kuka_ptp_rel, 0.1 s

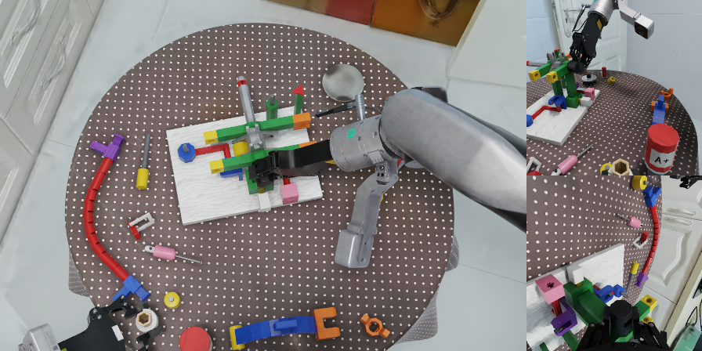R joints 88 34 -112 -77 -34 -43 1, 448 11 126, -2 72 -70, -20 68 71, 24. L joints -28 82 97 -111 -37 -34 2, 242 164 67, 51 -78 -35, -84 -55 -1, 29. Camera 123 -6 1075, 32 2 -95, 6 -100 0

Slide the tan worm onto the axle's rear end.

R: GRIP(0.0)
L: PTP_REL {A1 -2.99, A2 2.50, A3 -2.14, A4 -0.48, A5 -1.94, A6 0.96, A7 -5.85}
L: GRIP(0.0)
